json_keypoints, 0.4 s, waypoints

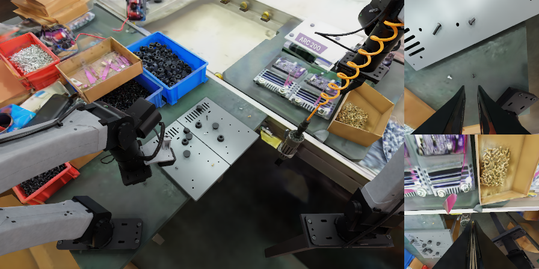R 347 -355 156, -4 1 -100, -70 -72 2, 5. L 141 222 56, 1 0 -100, -93 -38 -1, 23. Camera -91 62 614, 54 -1 -84, -2 -100 0
{"right": {"points": [351.5, -356.4, 276.2, 355.6, -346.3, 156.1, 338.3, -364.1, 156.6]}, "left": {"points": [139.7, 221.6, 175.6, 120.5, 213.4, 55.5, 160.7, 229.8, 55.8]}}

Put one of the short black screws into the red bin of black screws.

{"right": {"points": [345.6, -411.6, 235.5, 349.7, -403.1, 115.5, 336.2, -417.8, 115.6]}, "left": {"points": [137.4, 219.7, 148.0, 116.8, 212.1, 28.0, 157.7, 228.3, 28.0]}}
